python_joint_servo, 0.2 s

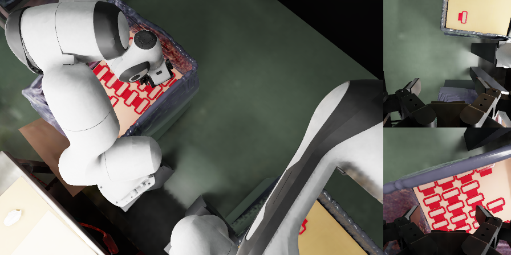R joints 51 28 -7 -150 56 176 52, -315 -382 -52, 1 0 -100, 95 -31 1, 85. L joints 0 -33 -1 -119 -1 87 44, -368 191 517, -4 1 -100, 100 1 -4, 85. Camera -102 6 1079, -13 -12 -98, -67 74 0
right.servo_j([0.882, 0.492, -0.117, -2.615, 0.981, 3.065, 0.905])
right.gripper.move(0.085)
left.servo_j([-0.003, -0.583, -0.015, -2.069, -0.018, 1.526, 0.761])
left.gripper.move(0.085)

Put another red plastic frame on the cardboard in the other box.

right.servo_j([0.944, 0.553, -0.108, -2.560, 0.947, 3.069, 0.923])
